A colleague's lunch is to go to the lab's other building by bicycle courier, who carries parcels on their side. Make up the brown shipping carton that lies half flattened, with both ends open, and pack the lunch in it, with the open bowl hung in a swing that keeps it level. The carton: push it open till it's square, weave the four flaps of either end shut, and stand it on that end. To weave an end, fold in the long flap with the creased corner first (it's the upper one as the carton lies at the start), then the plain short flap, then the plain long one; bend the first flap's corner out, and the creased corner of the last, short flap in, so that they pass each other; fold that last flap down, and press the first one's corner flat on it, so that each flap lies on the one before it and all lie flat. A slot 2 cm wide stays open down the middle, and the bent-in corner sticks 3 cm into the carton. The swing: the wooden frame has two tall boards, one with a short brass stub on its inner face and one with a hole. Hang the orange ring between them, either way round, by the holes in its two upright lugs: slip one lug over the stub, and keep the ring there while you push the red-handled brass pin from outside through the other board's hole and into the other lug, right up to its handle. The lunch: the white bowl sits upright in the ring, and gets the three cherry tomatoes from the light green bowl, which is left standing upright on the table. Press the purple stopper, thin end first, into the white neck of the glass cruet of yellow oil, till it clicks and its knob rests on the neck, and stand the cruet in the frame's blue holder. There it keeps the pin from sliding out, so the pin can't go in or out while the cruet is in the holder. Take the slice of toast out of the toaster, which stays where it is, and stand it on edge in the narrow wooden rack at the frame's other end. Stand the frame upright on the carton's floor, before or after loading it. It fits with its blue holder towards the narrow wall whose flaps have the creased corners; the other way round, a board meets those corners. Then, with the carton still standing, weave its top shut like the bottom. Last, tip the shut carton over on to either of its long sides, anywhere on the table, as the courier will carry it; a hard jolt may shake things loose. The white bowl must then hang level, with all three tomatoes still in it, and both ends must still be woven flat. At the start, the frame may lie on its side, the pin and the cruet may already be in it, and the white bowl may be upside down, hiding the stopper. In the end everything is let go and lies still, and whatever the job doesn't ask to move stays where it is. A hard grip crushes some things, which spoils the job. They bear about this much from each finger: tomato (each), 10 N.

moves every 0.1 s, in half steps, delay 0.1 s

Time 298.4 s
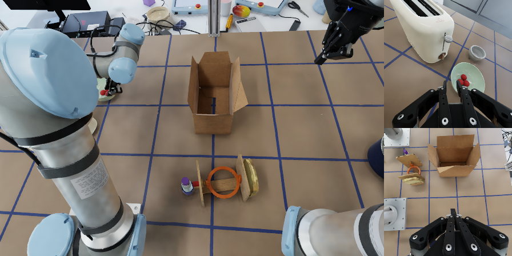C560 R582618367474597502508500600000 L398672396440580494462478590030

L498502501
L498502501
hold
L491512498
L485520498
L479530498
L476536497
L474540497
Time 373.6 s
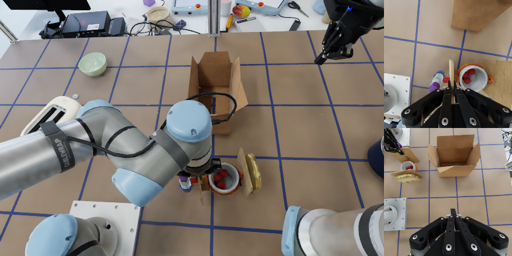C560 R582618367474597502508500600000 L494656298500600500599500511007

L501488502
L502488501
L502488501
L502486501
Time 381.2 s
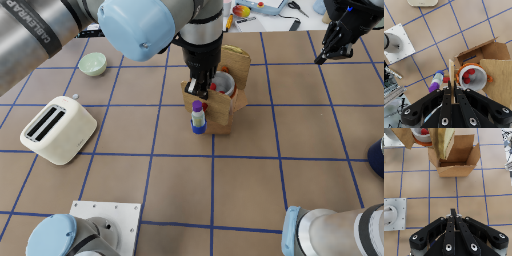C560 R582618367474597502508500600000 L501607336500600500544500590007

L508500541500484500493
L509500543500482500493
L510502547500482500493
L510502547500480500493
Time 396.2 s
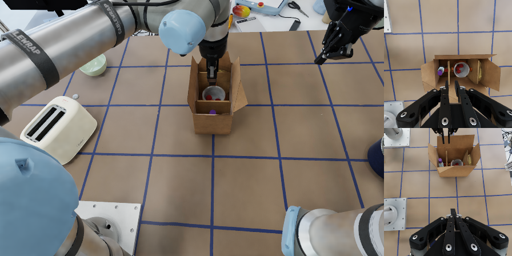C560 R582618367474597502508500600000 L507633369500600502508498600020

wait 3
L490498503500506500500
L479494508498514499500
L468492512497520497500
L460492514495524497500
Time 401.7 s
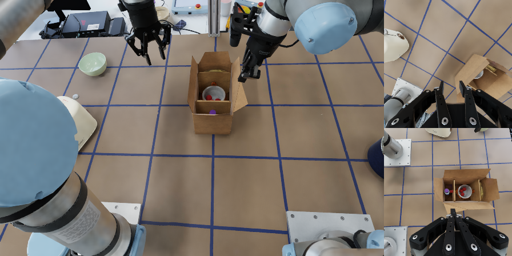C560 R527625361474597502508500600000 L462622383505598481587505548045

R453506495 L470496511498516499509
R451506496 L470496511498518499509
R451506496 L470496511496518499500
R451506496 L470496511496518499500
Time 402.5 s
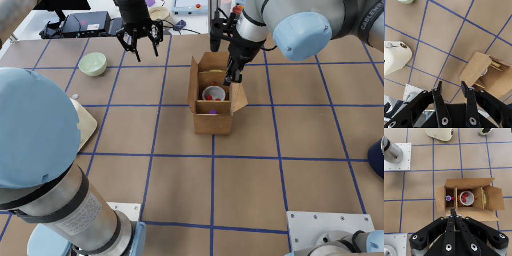C560 R515626359474597502508500600000 L456620385504597477594504535054

R487502500 L458494515495524497500
R494500500 L455494516495526497500
L456494515495526497500
L455494516495526497508
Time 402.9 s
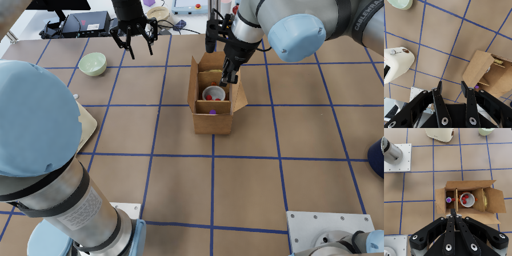C560 R514627359474597502508500600000 L451619387503597475597504525054

L456494513495526497508
L456494513495524497508
L460494512495524497508
L462494513495522497500
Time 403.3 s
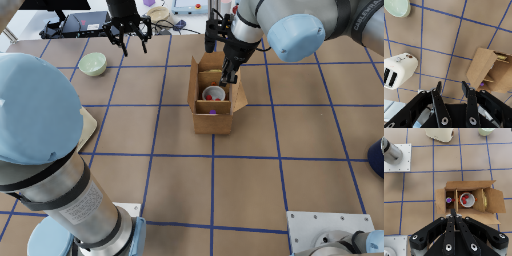C560 R514627359474597502508500600000 L446618388501596473599503515062

L466494512495520497500
L472496511497516497500
L473498508497514497500
L475498507498512499500
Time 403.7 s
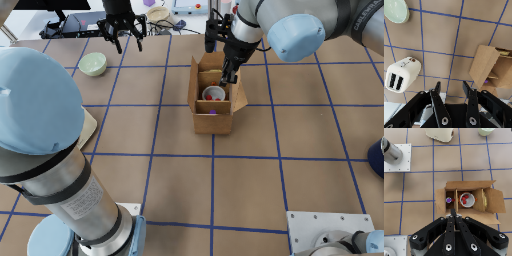C560 R514627359474597502508500600000 L442617390500596472600502507062

L477498507498512499500
L479498506498512499500
L481498508498510499500
L483500507498510499500
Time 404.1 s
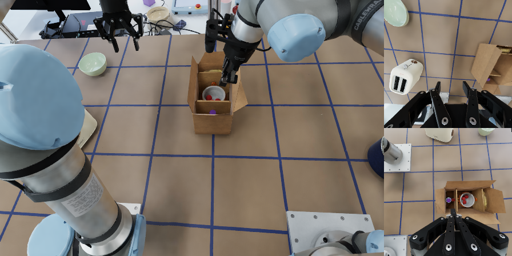C560 R514627359474597502508500600000 L440616390499596471600501502062

L483500507498508499500
L485500505498508499500
L485500505498508499500
L487500504498506501500
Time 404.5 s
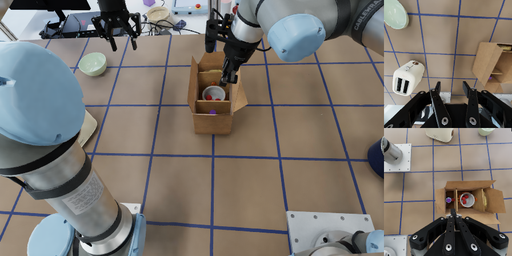C560 R514627359474597502508500600000 L438616391499595470600501498062

L489502503498506501500
L489502503
L489502505498506501500
L489502505
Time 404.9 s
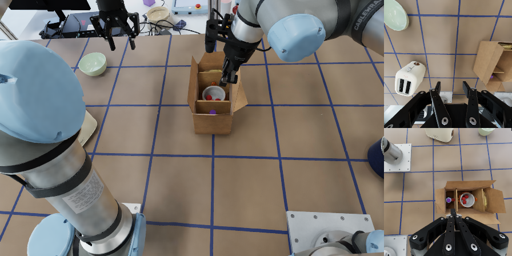C560 R514627359474597502508500600000 L437616391498595470600501496062

L491500505
L490500503499504498500
L490500503499504498500
L490502503499506498500
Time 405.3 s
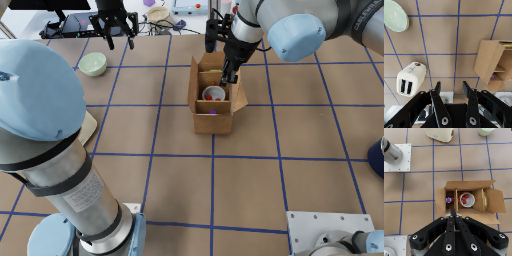C560 R514627359474597502508500600000 L436615392498595470600500494062

L490502503
L490500503
L492502502
L492502502
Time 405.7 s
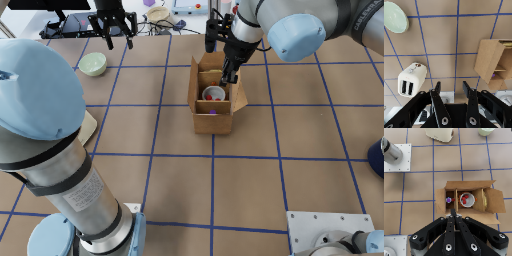C560 R514627359474597502508500600000 L435615392498595470600500492062

L495502504
L497502503
L497502503
hold
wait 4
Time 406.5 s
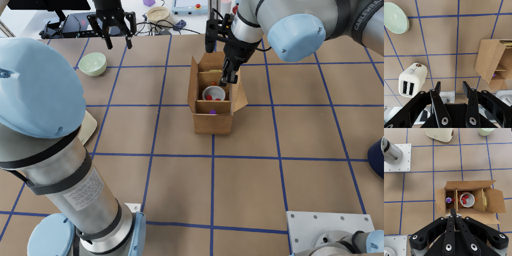C560 R514627359474597502508500600000 L434616392498595469600500492062

R501506489
R504510480
R505514469
R508516462
R508518458
R508520458
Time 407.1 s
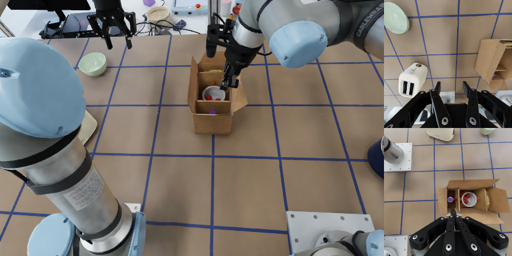C560 R514628355474597502508500600000 L434616392498595469600500492062

R507518460
R507518460
R507518460
R508518458
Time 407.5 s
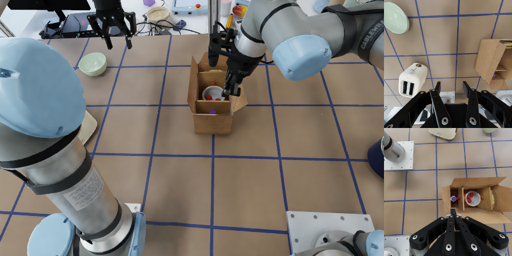C560 R515631350474597502508500600000 L434616392498595469600500492062

R508518458
R510520457
R510520455
R509518462
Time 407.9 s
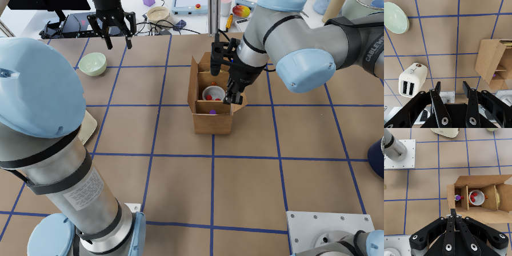C560 R516633345474597502508500600000 L434616392498595469600500492062

R507522467
R506528471
R505534474
R505538474
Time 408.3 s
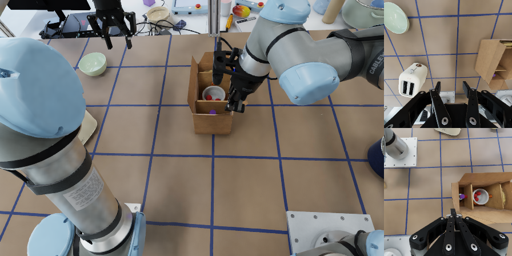C560 R517636341474597502508500600000 L434615392498595469600500492062

R505538475
R505542482
R503544489
R502546493
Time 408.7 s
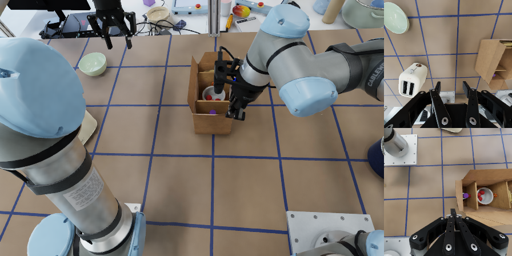C560 R518641338474597502508500600000 L434615392498595469600500492062

R501548498
R500542500
R499526511
R498508521
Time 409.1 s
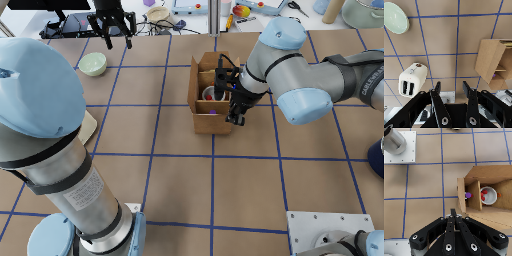C560 R518646338474597502508500600000 L434615392498595469600500492062

R499496532
R498488536
R497486539
R495486539
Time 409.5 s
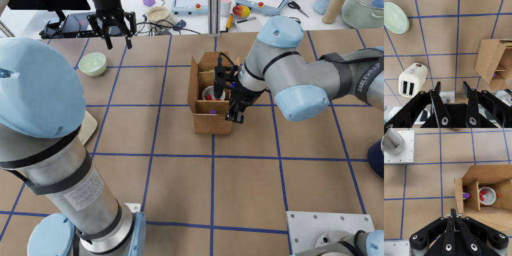C560 R518645341474597502508500600000 L434615392498595469600500492062

R492490538
R490494536
R489498533
R486502531
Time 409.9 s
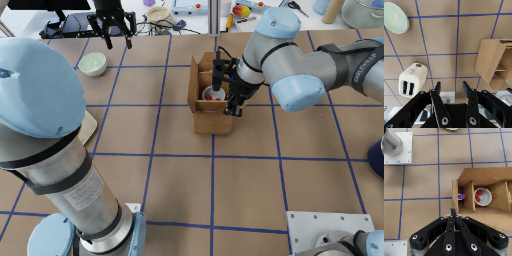C560 R517644346474597502508500600000 L434615392498595469600500492062

R483506526
R482510524
R483510520
R486510515
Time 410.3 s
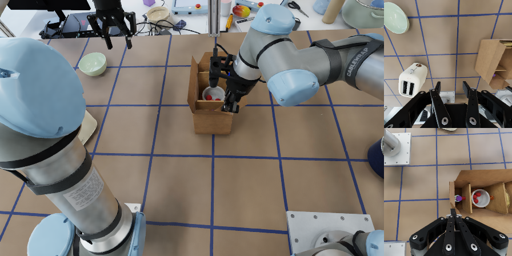C560 R515645349474597502508500600000 L434615392498595469600500492062

R498500507
R510488499
R514484498
R518478505
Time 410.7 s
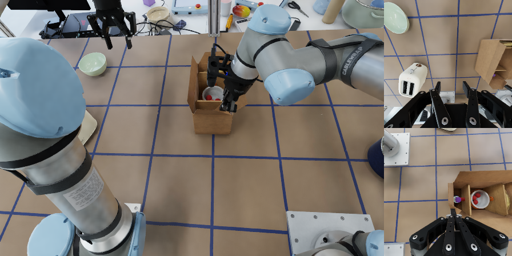C560 R515645349474597502508500600000 L434615392498595469600500492062

R519474515
R518472524
R517470530
R519468534
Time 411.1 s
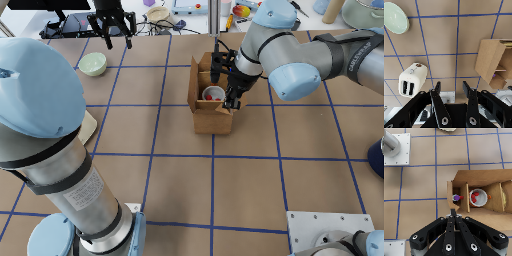C560 R517642351474597502508500600000 L434615392498595469600500492062

R519468536
R519470536
R520476538
R520482540
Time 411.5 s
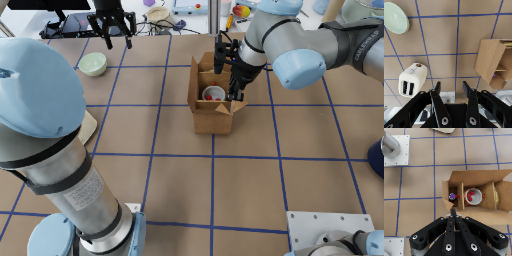C560 R519638355474597502508500600000 L434615392498595469600500492062

R521488544
R523490543
R524492545
R524494545
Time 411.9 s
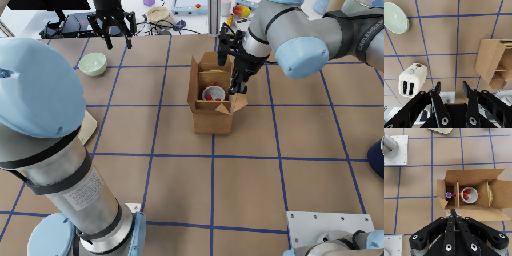C560 R522636360474597502508500600000 L434615392498595469600500492062

R524494545
R524496545
R524498545
R524498545
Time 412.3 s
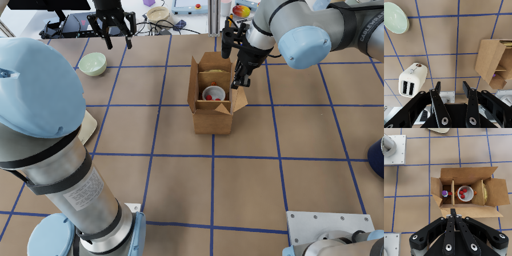C560 R524636365474597502508500600000 L434615392498595469600500492062

R524500545
R524500547
R524500547
R524500547
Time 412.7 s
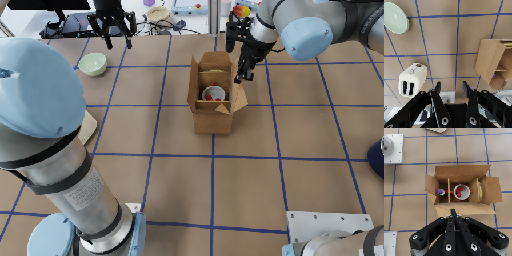C560 R527636370474597502508500600000 L434615392498595469600500492062

R517500537
R517502535
R519502536
R520502540
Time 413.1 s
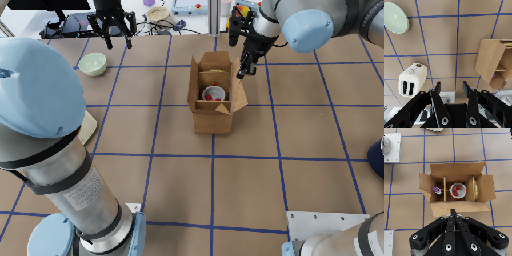C560 R529636375474597502508500600000 L434615392498595469600500492062

R523502541
R523502543
R524502545
R524502545
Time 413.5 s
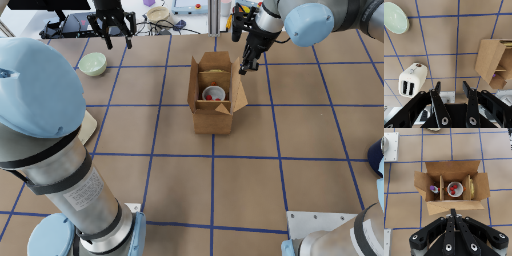C560 R532636379474597502508500600000 L434615392498595469600500492062

R520512540
R518522532
R514534527
R511540524
